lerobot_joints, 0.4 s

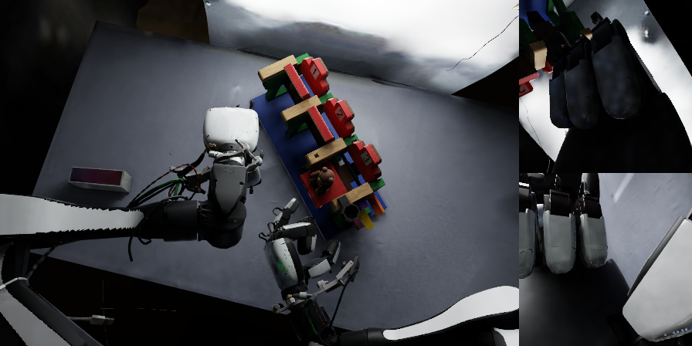R joints -56 -88 30 -148 -77 -20, 306 -31 136, 63 -16 -76, -47 -86 -21, 89, tips 39 130 73, 43 12 81, 26 78 11, 41 75 -2, 54 74 -18. L joints 6 -60 32 -106 -83 147, 400 130 193, 21 -54 -81, 95 32 3, 73, tips 36 -120 79, 37 -20 82, 23 -72 15, 36 -75 1, 52 -72 -12. Camera 174 47 985, 24 6 -97, 25 -97 0
{"right_j1.pos": -56.4, "right_j2.pos": -87.7, "right_j3.pos": 30.0, "right_j4.pos": -148.0, "right_j5.pos": -77.4, "right_j6.pos": -20.5, "right_grip.pos": 95, "right_thumb_x.pos": 38.8, "right_thumb_y.pos": 129.7, "right_thumb_z.pos": 73.2, "right_index_x.pos": 43.4, "right_index_y.pos": 11.5, "right_index_z.pos": 80.6, "right_middle_x.pos": 25.7, "right_middle_y.pos": 77.5, "right_middle_z.pos": 10.6, "right_ring_x.pos": 41.0, "right_ring_y.pos": 74.8, "right_ring_z.pos": -2.4, "right_little_x.pos": 54.0, "right_little_y.pos": 73.6, "right_little_z.pos": -18.2, "left_j1.pos": 6.3, "left_j2.pos": -60.1, "left_j3.pos": 31.7, "left_j4.pos": -106.0, "left_j5.pos": -83.3, "left_j6.pos": 146.7, "left_grip.pos": 77, "left_thumb_x.pos": 35.6, "left_thumb_y.pos": -119.5, "left_thumb_z.pos": 78.6, "left_index_x.pos": 37.5, "left_index_y.pos": -20.2, "left_index_z.pos": 82.2, "left_middle_x.pos": 23.4, "left_middle_y.pos": -72.4, "left_middle_z.pos": 14.5, "left_ring_x.pos": 36.4, "left_ring_y.pos": -74.7, "left_ring_z.pos": 0.7, "left_little_x.pos": 52.5, "left_little_y.pos": -72.3, "left_little_z.pos": -11.7}

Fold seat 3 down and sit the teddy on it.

{"right_j1.pos": -56.4, "right_j2.pos": -87.7, "right_j3.pos": 29.9, "right_j4.pos": -149.2, "right_j5.pos": -77.3, "right_j6.pos": -20.3, "right_grip.pos": 100, "right_thumb_x.pos": 38.9, "right_thumb_y.pos": 129.2, "right_thumb_z.pos": 73.3, "right_index_x.pos": 43.7, "right_index_y.pos": 12.4, "right_index_z.pos": 80.6, "right_middle_x.pos": 25.6, "right_middle_y.pos": 77.5, "right_middle_z.pos": 10.5, "right_ring_x.pos": 41.0, "right_ring_y.pos": 74.8, "right_ring_z.pos": -2.4, "right_little_x.pos": 54.0, "right_little_y.pos": 73.6, "right_little_z.pos": -18.2, "left_j1.pos": 7.1, "left_j2.pos": -57.4, "left_j3.pos": 30.8, "left_j4.pos": -105.9, "left_j5.pos": -84.2, "left_j6.pos": 145.3, "left_grip.pos": 86, "left_thumb_x.pos": 35.5, "left_thumb_y.pos": -120.1, "left_thumb_z.pos": 78.6, "left_index_x.pos": 37.4, "left_index_y.pos": -19.8, "left_index_z.pos": 82.2, "left_middle_x.pos": 23.4, "left_middle_y.pos": -72.4, "left_middle_z.pos": 14.5, "left_ring_x.pos": 36.4, "left_ring_y.pos": -74.7, "left_ring_z.pos": 0.7, "left_little_x.pos": 52.5, "left_little_y.pos": -72.3, "left_little_z.pos": -11.8}
